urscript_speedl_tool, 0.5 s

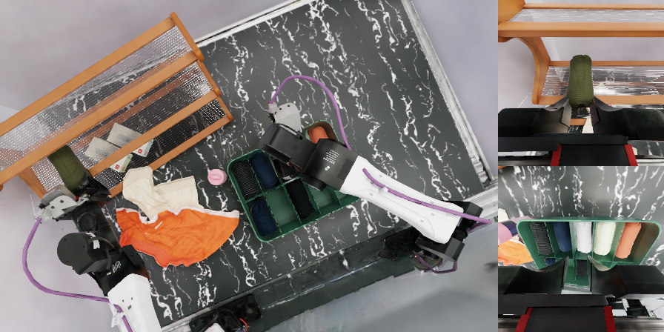R 92 770 39, -20 95 22, 91 10 39, 38. L -391 701 -2, -53 15 83, 84 1 54, 33. Camera 898, 0 100 4, 100 0 0

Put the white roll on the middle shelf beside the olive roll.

speedl(in_tool([-0.002, 0.004, 0.016, -0.02, -0.01, 0.00]), a=5) # right
rq_move(152) # right
speedl(in_tool([-0.001, -0.004, 0.038, 0.00, 0.00, 0.00]), a=5) # left
rq_move(172) # left
